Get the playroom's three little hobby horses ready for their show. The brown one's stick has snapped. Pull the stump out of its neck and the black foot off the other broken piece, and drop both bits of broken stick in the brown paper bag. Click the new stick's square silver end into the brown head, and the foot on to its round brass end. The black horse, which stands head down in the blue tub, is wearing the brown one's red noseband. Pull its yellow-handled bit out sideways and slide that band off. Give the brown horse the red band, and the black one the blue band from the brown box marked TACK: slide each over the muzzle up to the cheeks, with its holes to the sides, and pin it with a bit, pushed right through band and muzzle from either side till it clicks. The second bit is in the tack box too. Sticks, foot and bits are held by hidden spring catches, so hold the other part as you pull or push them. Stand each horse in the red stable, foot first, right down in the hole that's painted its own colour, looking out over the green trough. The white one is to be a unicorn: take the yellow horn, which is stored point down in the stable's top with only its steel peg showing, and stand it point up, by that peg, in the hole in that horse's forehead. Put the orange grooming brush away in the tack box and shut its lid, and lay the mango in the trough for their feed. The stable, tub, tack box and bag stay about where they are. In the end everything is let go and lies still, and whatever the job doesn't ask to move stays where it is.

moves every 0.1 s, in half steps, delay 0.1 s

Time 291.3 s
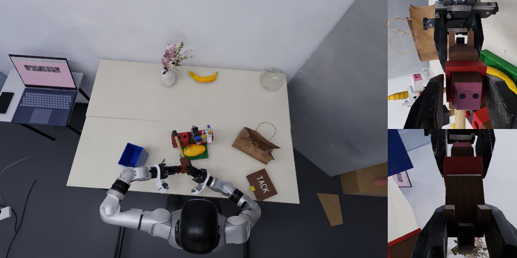C569 R492742299417463541543410507026e566747254 L487740295587545518456589490031e427703254

hold
hold
hold
hold
hold
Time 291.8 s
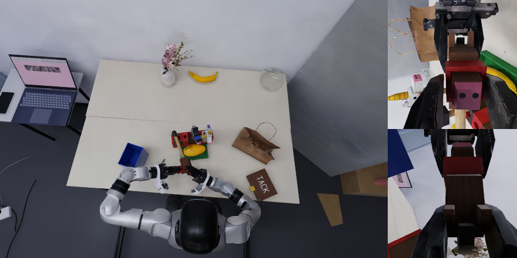C569 R492742299416463541543410507026e566747254 L487740295588545517456589490031e427703254

L502500499500500500514
L500500500500500500514
L500500500500498500512
R505504506 L498500497
R505504506 L489494495
